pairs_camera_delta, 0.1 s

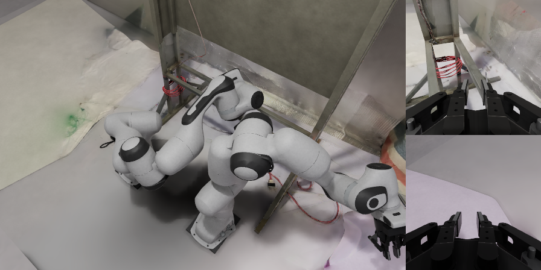R 647 406 998, 27 94 23, -96 27 3, 24. L 68 -248 1370, -42 -35 83, 86 -44 25, 20. Camera 1383, 0 -58 -82

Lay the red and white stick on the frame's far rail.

R: position x=+0 y=+0 z=+0 | L: position x=-9 y=-4 z=-6 rotation rx=-0.3 ry=-2.5 rz=+0.6 grip=-1
